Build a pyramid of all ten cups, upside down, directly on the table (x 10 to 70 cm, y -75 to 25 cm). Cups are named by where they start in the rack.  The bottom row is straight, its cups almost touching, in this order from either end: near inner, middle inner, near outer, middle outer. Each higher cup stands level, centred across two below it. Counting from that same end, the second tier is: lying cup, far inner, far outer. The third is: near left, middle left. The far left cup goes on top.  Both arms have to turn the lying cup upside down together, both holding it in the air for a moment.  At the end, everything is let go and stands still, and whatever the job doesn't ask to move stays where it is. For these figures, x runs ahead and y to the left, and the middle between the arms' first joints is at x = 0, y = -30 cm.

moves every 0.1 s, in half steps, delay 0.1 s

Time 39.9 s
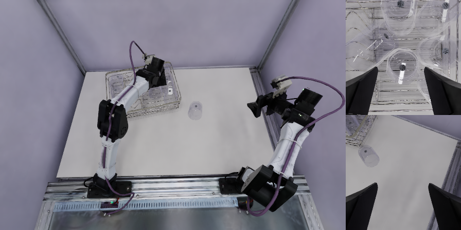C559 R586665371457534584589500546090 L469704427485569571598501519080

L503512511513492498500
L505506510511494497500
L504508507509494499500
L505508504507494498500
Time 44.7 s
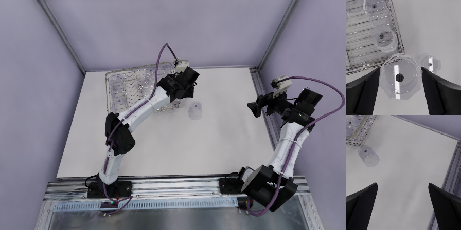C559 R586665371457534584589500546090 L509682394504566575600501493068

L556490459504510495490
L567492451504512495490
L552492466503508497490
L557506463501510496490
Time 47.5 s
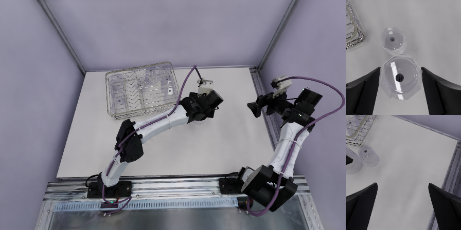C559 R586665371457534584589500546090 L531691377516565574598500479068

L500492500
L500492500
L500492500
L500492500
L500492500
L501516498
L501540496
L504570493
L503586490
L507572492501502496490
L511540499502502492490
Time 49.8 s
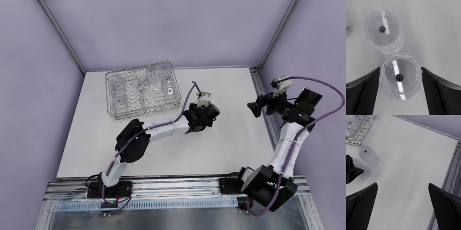C559 R586665371457534584589500546090 L533711376518563575598497478068

L492542500496502505490
L490540497496502505490
L490540499496502507490
L490536499496502507490
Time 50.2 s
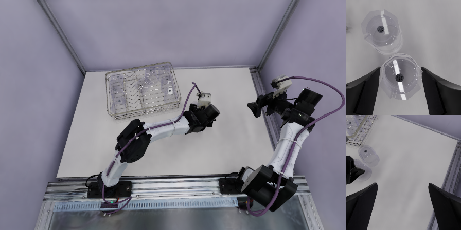C559 R586665371457534584589500546090 L533712376519563575598497478068

L494528498496502505490
L495522496
L497514497
L501504498
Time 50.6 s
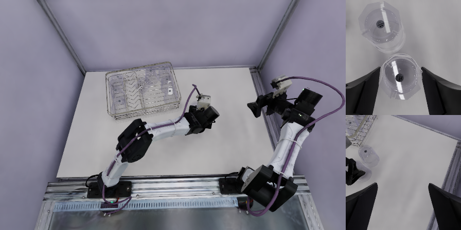C559 R586665371457534584589500546090 L532716376517564574598499478068

hold
hold
hold
hold
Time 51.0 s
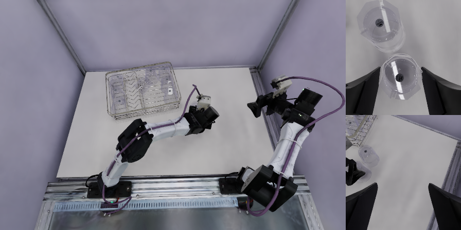C559 R586665371457534584589500546090 L532716375518565574597499477068

L499498502500500500522
L499498502500498500522
L499498502500498500521
hold
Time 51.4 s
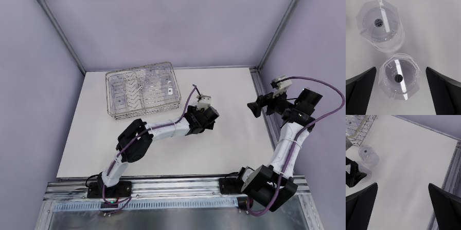C559 R586665371457534584589500546090 L532716375518565574597499477089

hold
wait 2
L499474502
L498452501
L487418509500502500500
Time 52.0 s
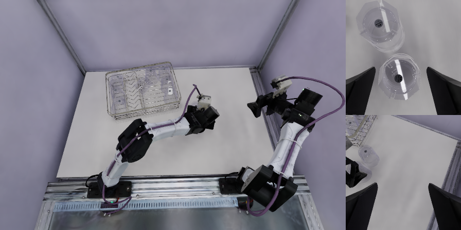C559 R586665371457534584589500546090 L533714376518565574597499477089

L474396517499504502500
L452408535497508503500
L434414553498514501500
L424426563498518499500
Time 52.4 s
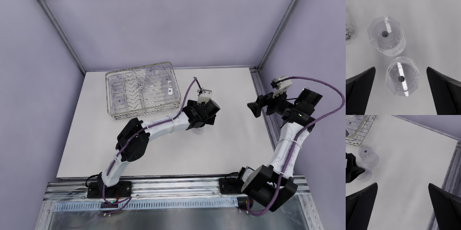C559 R586665371457534584589500546090 L529706381518566573597500476089

L442442545498518499500
L449458537498522499500
L454470534498526501500
L447468544498528501500
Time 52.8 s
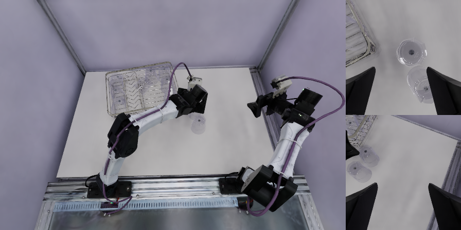C559 R586665371457534584589500546090 L520702390521568570596501471089

L454462540501522498500
L451454546501522496500
L456450543502524494500
L454446549502528494500
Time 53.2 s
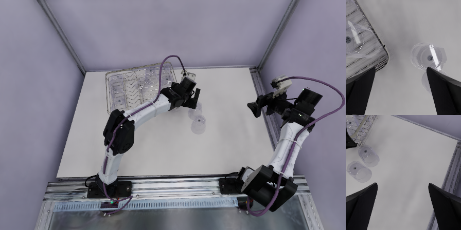C559 R586665371457534584589500546090 L511702398524571566593502464089

L462444543504524493500
L461444547506524494500
L466456542506526495500
L469464539504526495500
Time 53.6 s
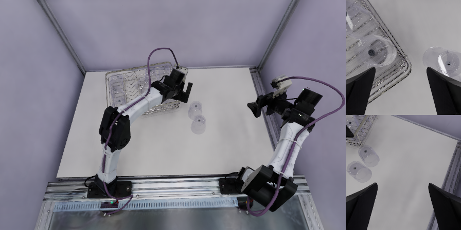C559 R586665371457534584589500546090 L503700406528571564591501458089

L467470538503522497500
L477478528501518496500
L486494519499518498500
L492506512498518499500
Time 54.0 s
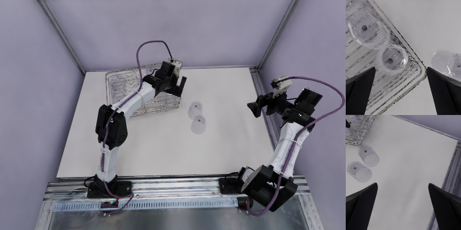C559 R586665371457534584589500546090 L497695413533569564589501454089

L493510510498516499500
L490508512498514499500
L492504512498512499500
L494500513499512498500
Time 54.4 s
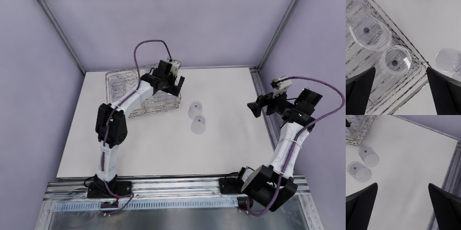C559 R586665371457534584589500546090 L495698414535571562587501450089

L494500513499510498500
L493502508499510498500
L496498505501508498500
L499498502501508498500
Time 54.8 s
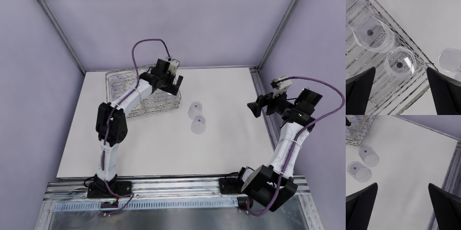C559 R586665371457534584589500546090 L493699416536571561586501449089

L504496499501508498500
L504496499501508498500
L504496499501506498500
L504496499499506496500
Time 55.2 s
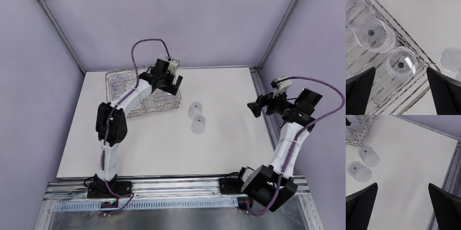C559 R586665371457534584589500546090 L493699416536571560585501448089

L504496501
L502496501
L501496502
L502496501
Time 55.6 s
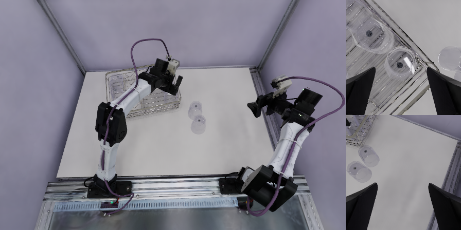C559 R586665371457534584589500546090 L494698416539571559584499446089

L502496501
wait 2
L501498502502504501500
L501498504502510501500
L502502507502520501500
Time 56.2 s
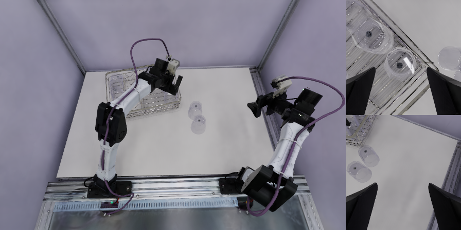C559 R586665371457534584589500546090 L494698416539571559583499445089

L501506511501528502500
L500528508499524502500
L499544502497518503500
L502554494495512503500
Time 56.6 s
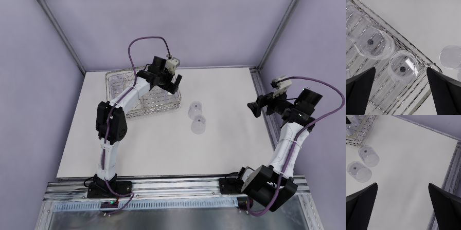C559 R586665371457534584589500546090 L494698419545570556577501437089

L505554491498508501500
L502550492496506501500
L502548494
L503538497
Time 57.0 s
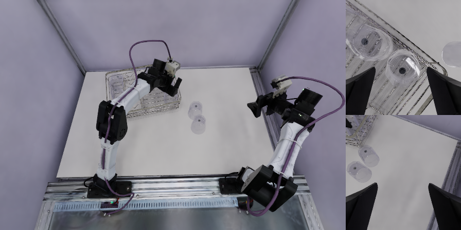C559 R586665371457534584589500546090 L494703418547570554575500434089

L501538496
L498544493
L498546493
L498542493
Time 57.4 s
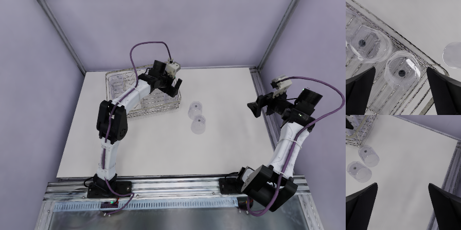C559 R586665371457534584589500546090 L495705418547570554575500434089

L497536495
L498530493
L498528493
L496528493
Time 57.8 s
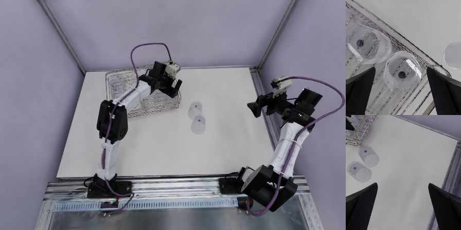C559 R586665371457534584589500546090 L495706419548569554575500434089

L496528493
L496526493
L497516495
L498506499
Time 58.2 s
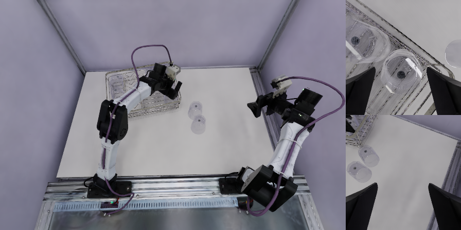C559 R586665371457534584589500546090 L494709418547571553575500433089

hold
L499496502
hold
hold
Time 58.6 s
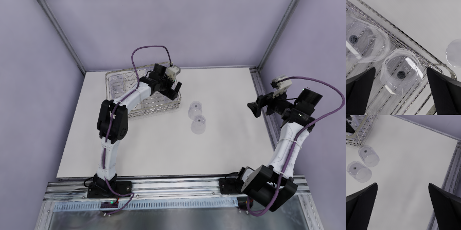C559 R586665371457534584589500546090 L494710418547571553575500434089

hold
L500498500500500500460
L500498500500500500460
L500498500502500501460
L500498500502500501460
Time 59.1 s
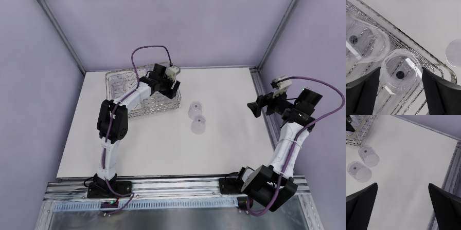C559 R586665371457534584589500546090 L494710418547571552575499433068

L500498500500498500460
L500498500500498500460
L492484493
L481470488
L481438486
L479406485
